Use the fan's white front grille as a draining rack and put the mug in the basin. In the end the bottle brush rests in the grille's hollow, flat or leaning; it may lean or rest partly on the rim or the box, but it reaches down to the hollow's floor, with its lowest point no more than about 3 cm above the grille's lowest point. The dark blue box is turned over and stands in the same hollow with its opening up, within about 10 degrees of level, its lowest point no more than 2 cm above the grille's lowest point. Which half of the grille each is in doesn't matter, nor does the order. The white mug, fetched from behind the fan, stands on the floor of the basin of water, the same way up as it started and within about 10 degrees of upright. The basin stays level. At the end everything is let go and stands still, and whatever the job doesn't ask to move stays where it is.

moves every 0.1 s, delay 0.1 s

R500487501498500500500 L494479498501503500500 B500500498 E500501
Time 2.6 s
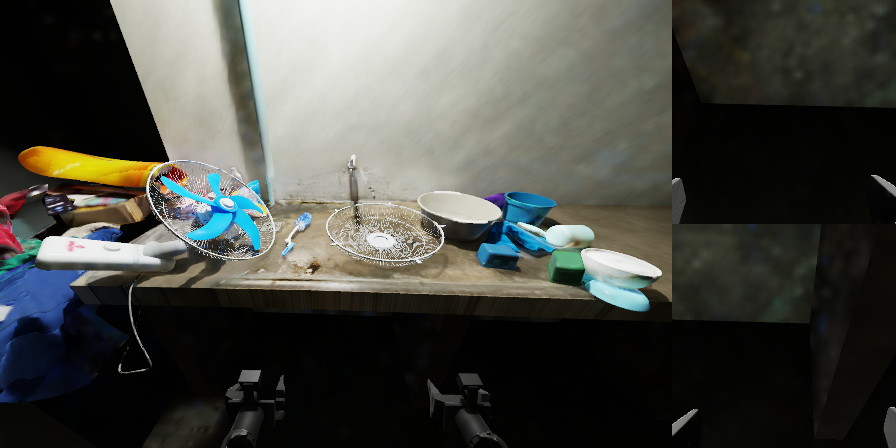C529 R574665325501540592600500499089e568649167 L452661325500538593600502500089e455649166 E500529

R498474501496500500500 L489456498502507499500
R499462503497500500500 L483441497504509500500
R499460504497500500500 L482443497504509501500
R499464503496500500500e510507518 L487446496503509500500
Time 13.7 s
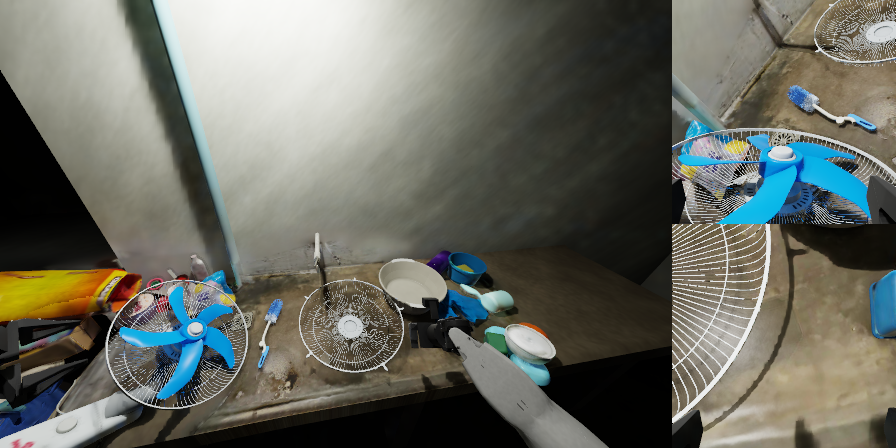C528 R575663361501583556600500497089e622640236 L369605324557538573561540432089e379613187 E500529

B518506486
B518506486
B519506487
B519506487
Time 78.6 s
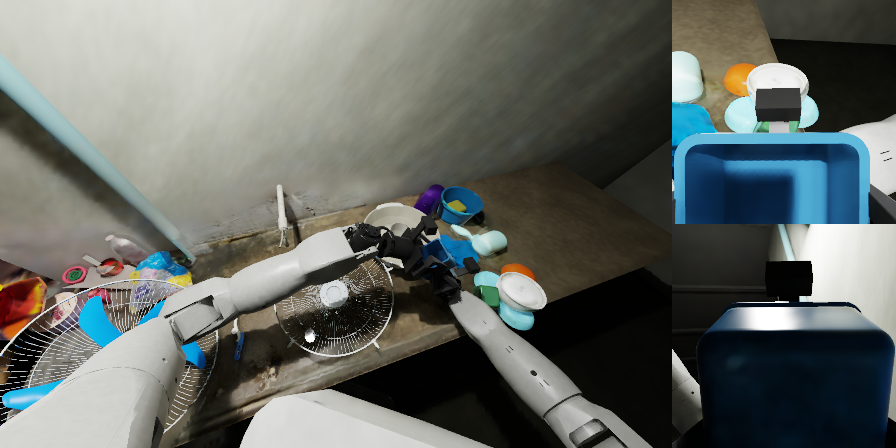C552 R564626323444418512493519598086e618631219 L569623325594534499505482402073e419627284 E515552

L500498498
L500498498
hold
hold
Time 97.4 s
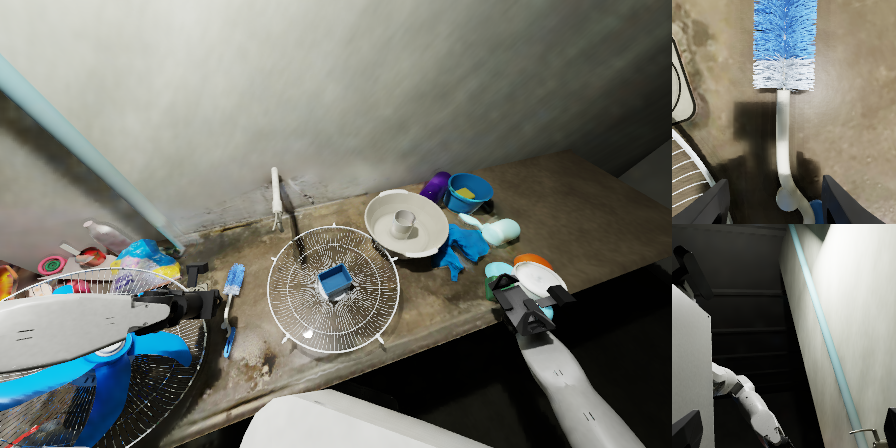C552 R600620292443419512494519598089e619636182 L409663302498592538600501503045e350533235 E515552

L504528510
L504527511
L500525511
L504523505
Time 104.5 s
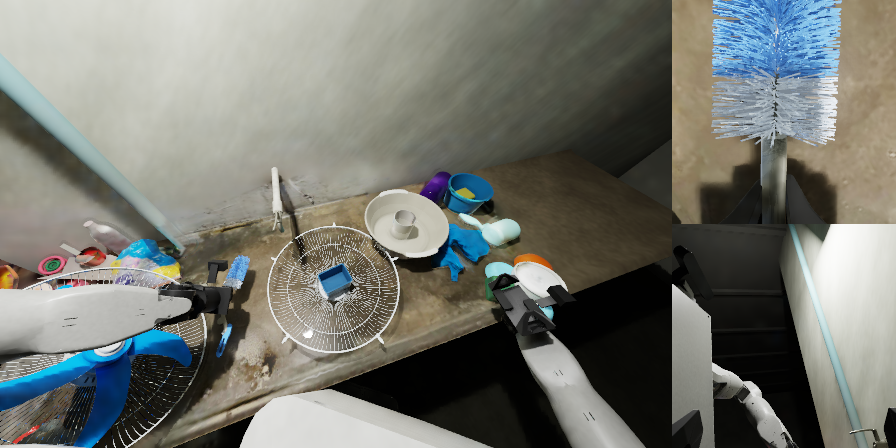C552 R600620292443419512494519598089e619636182 L422660307505592538599501485011e350539241 E515552

L547473484494518501490
L546471492496518501490
L543475498499516500490
L541483498499514499490
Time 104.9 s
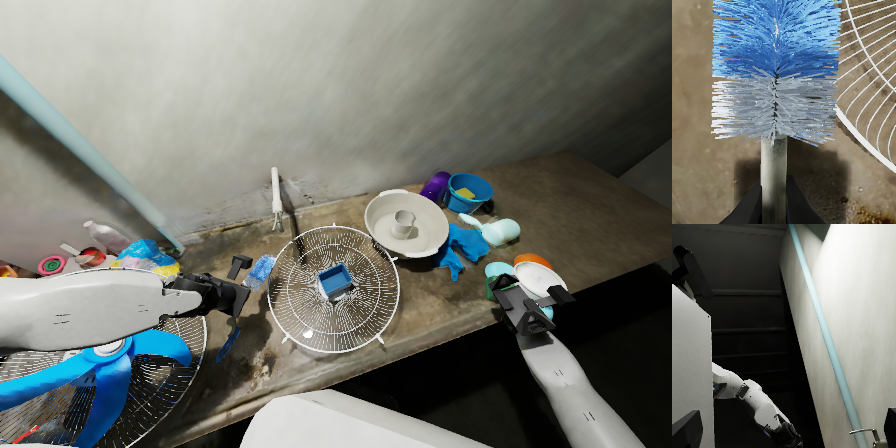C552 R600620292443419512494519598089e619636182 L439649301512595530592501462011e351540245 E515552

L535489497498512500490
L536492498498512501490
L540494500498513501490
L540497499497513501490
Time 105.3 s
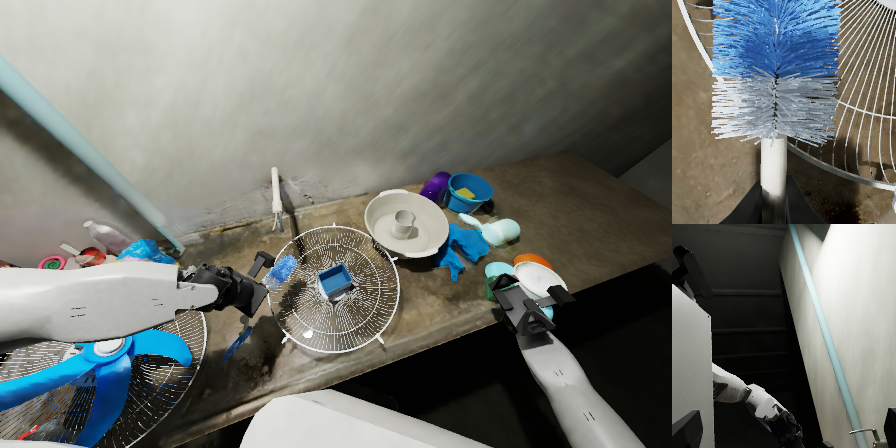C552 R600620292443419512494519598089e619636182 L454646299514596523583501444011e353552253 E515552

L540500499497512501490
L540503500498512501490
L542505500498513501490
L542508500497513501490
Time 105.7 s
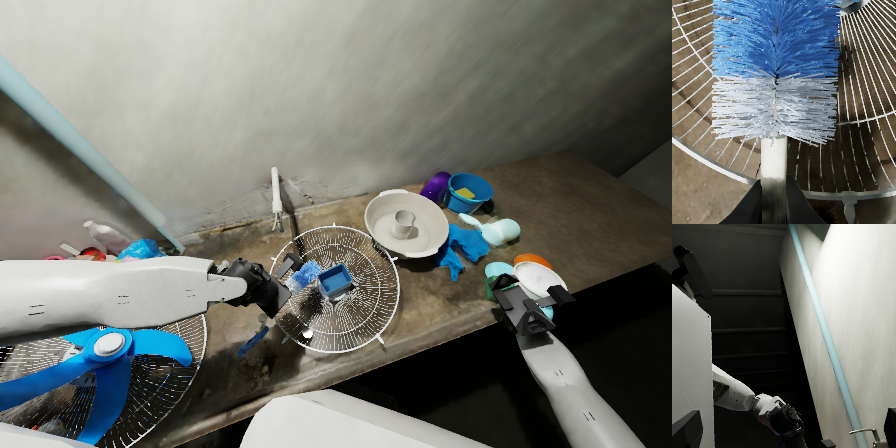C552 R600620292443419512494519598089e619636182 L466647298514597518574502433011e357566263 E515552

L542508501497513501490
L542509502498513501490e530551531
L529506502499508501490e521532522
L529509500498510501490e524514534
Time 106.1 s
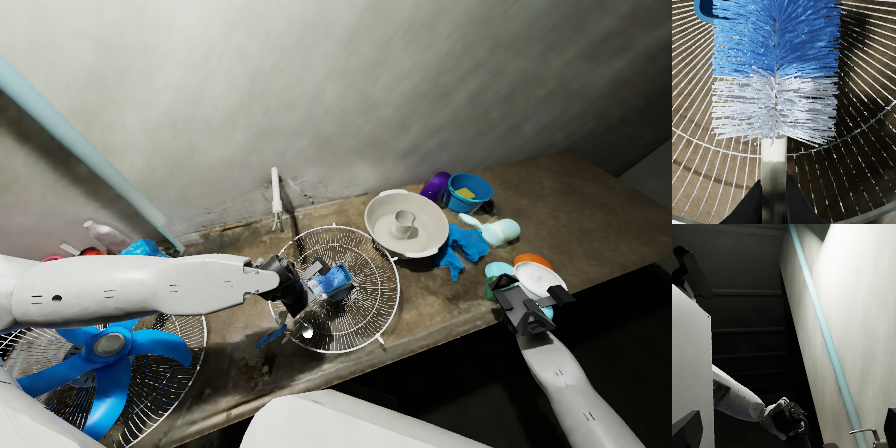C552 R600620292443419512494519598089e619636182 L480650297514598512562500422011e366580274 E515552

L530514498496514503490
L530508508499514502490e531485555
L534514509500513502490e535491556
L537521507500511502490e538497555
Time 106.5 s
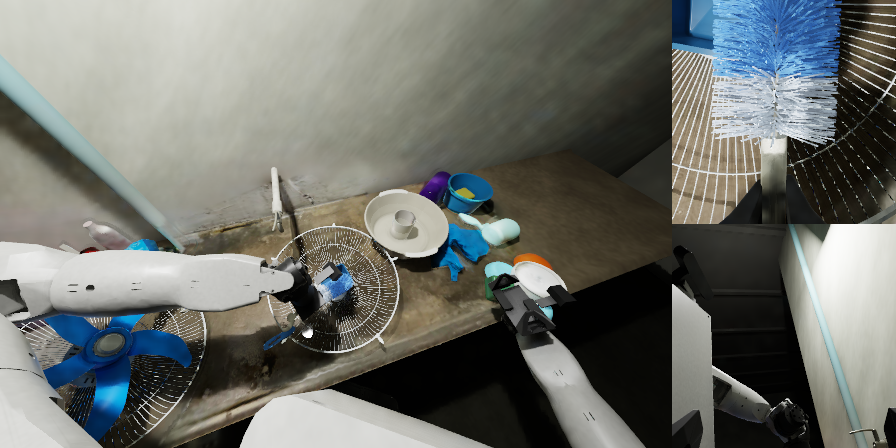C552 R600620292443419512494519598089e619636182 L484652296514599509558499418011e371582280 E515552

L531529507500509502490e535501547
L526532509501507501490e531504538
L518532509501505501490e524506527
L511524509502503501490e515508515
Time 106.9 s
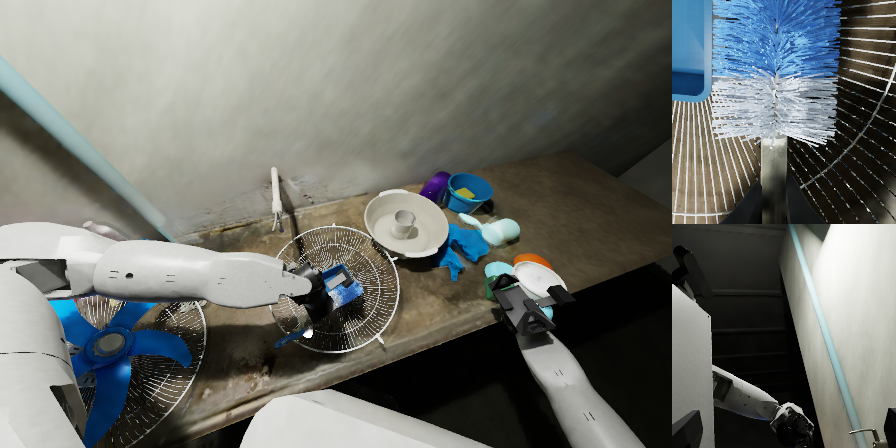C552 R600620292443419512494519598089e619636182 L490663296513599506551499414011e377583289 E515552

L506514508
L501508502
L500509499
L500509501
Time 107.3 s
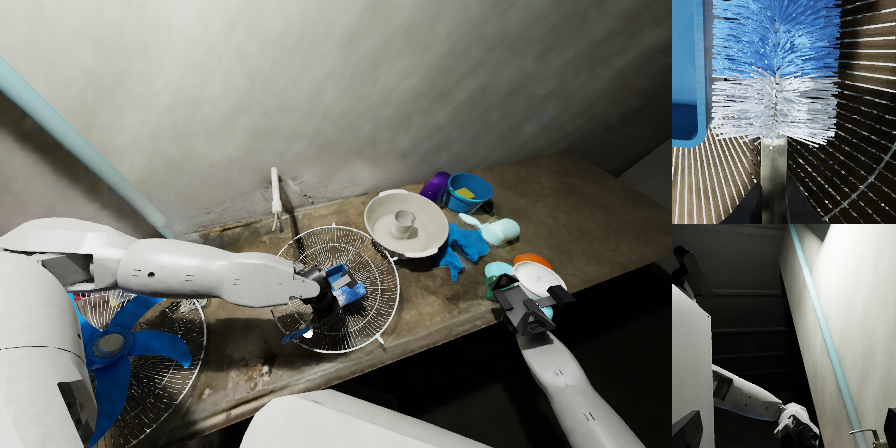C552 R600620292443419512494519598089e619636182 L492666299513599508551501414011e380585292 E515552

L500510500
L500510500
L501509500
L500510500
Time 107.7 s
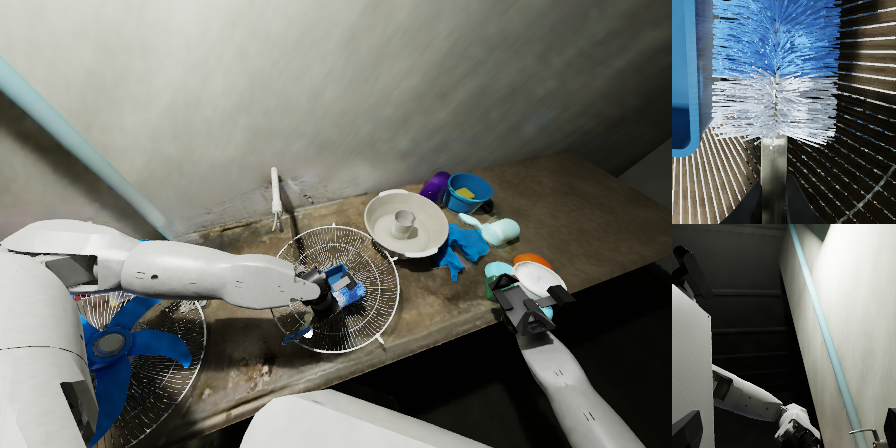C552 R600620292443419512494519598089e619636182 L492669299513599508551501414011e381586291 E515552

L501507500
L500504500
hold
hold
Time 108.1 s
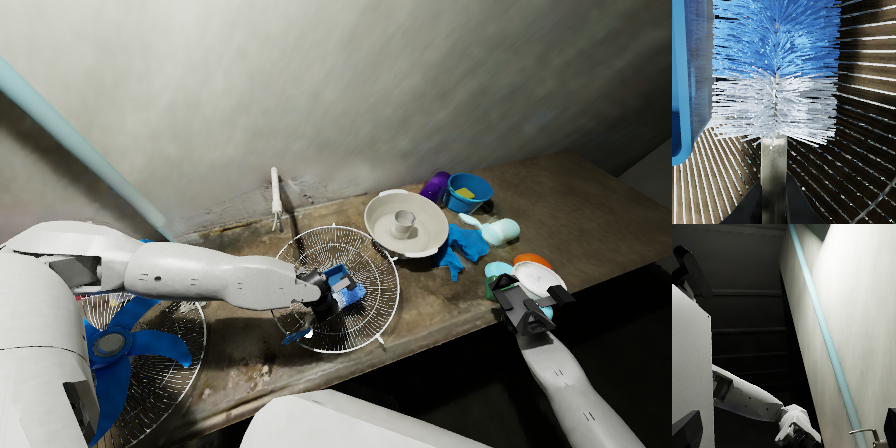C552 R600620292443419512494519598089e619636182 L492670299513599508551501414011e381586291 E515552

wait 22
L500501500500500500528
L500501500500500500528
L500502500500500500523
L500502500500500500505
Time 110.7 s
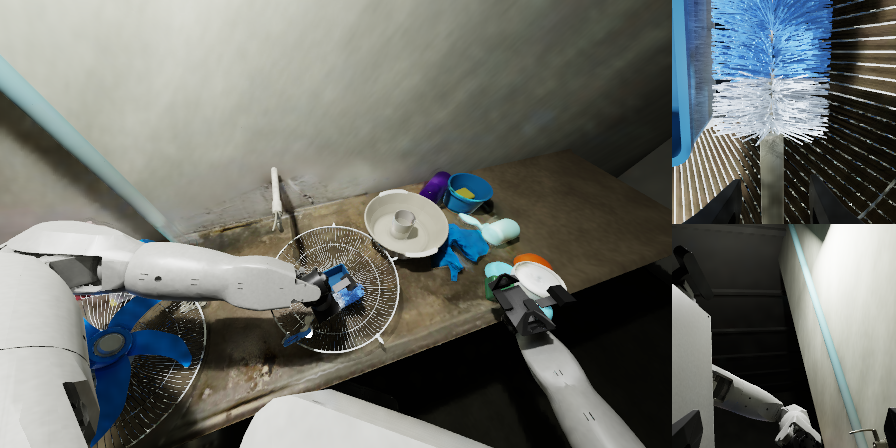C552 R600620292443419512494519598089e619636182 L492670299513599508551501414037e381587291 E515552

hold
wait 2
L500490500
L500478500
L497467501501500496500
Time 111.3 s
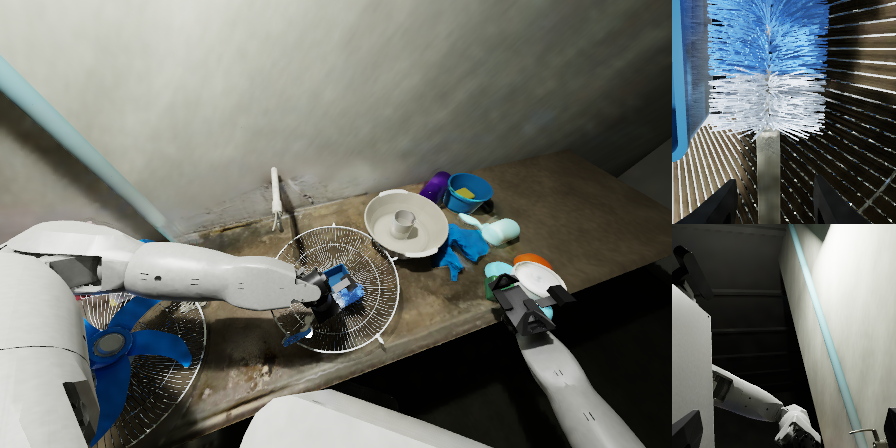C552 R600620292443419512494519598089e619636182 L492668296512599506551499414037e379585290 E515552

L493462507505500494500
L484460508507499492500
L483459506506499491500
L482458506506499490500
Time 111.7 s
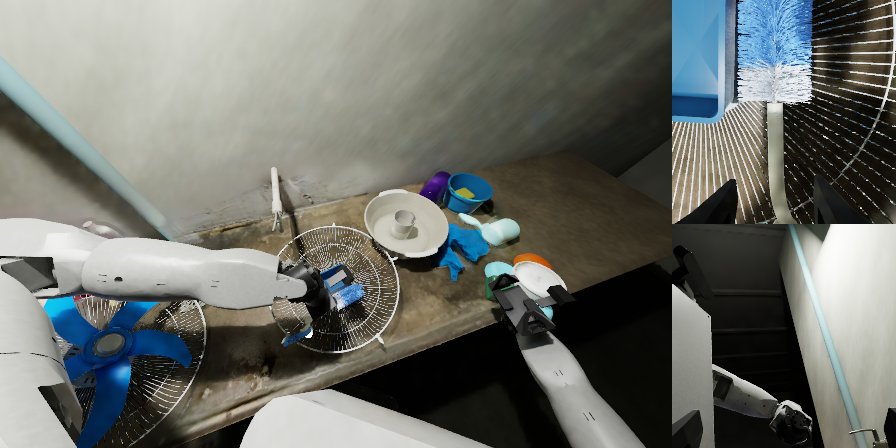C552 R600620292443419512494519598089e619636182 L489650298526596513550498413037e370576283 E515552

L482457509508499491500
L486475506505499495500
L492492502
L499501501
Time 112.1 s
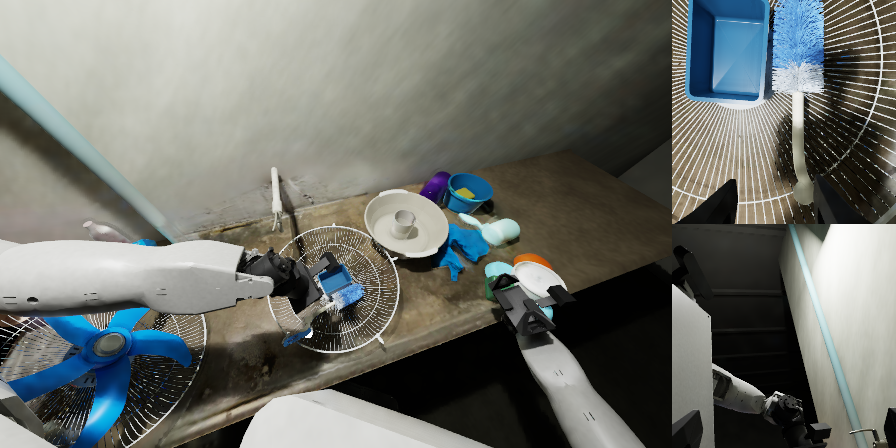C552 R600620292443419512494519598089e619636182 L484641301531593519551500414037e363568275 E515552

hold
hold
hold
hold
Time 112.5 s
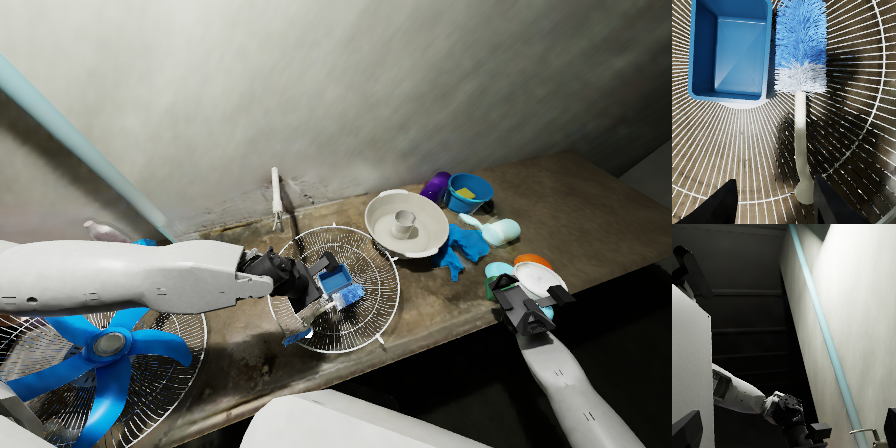C552 R600620292443419512494519598089e619636182 L485641301532593519551500414037e363568275 E515552

hold
hold
hold
hold
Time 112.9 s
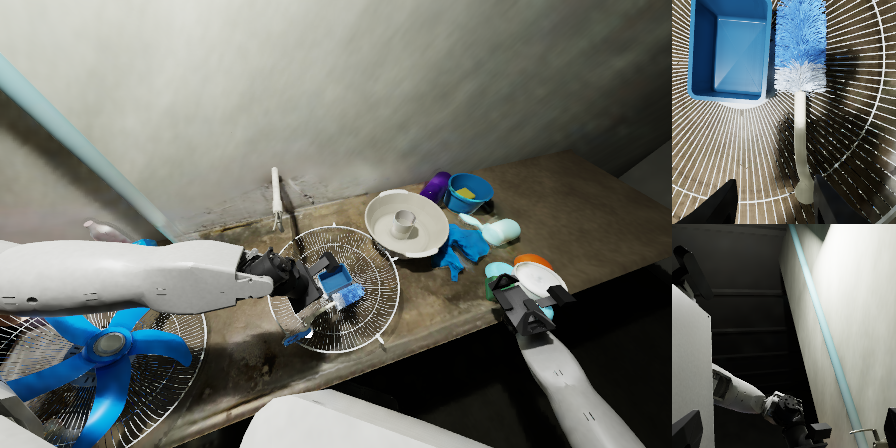C552 R600620292443419512494519598089e619636182 L485641301532593519551500414037e363568275 E515552

hold
hold
hold
hold
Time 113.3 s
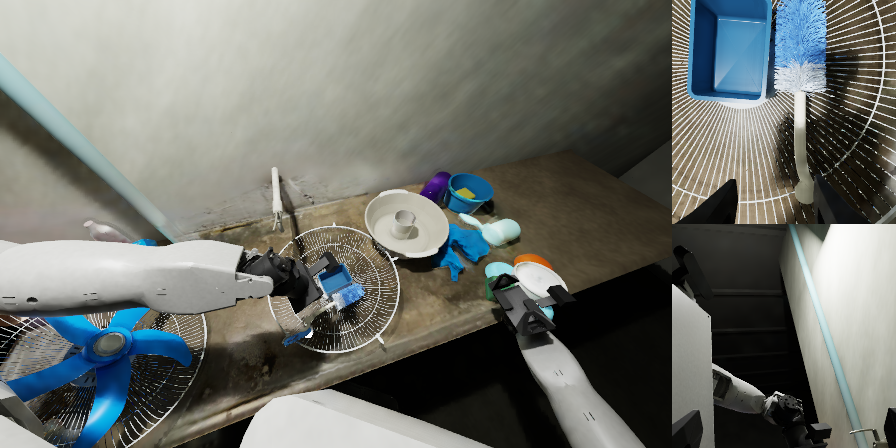C552 R600620292443419512494519598089e619636182 L485641301532593519551500414037e363568275 E515552

hold
hold
hold
hold
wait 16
done
